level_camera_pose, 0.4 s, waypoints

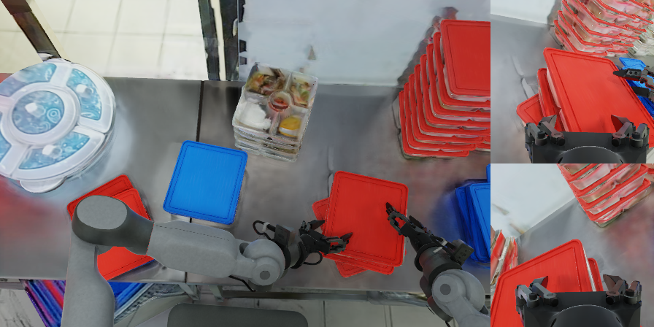R 413 1097 350, -9 61 79, 83 48 -27, 87. L 242 1096 303, 71 54 46, 71 -48 -53, 86. Camera 1261, 0 91 41, 100 0 0
R603774337491561579583548473087 L560774326571554546571452447086

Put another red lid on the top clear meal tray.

R604758338491560579583548473088 L560758326571553546570452448087
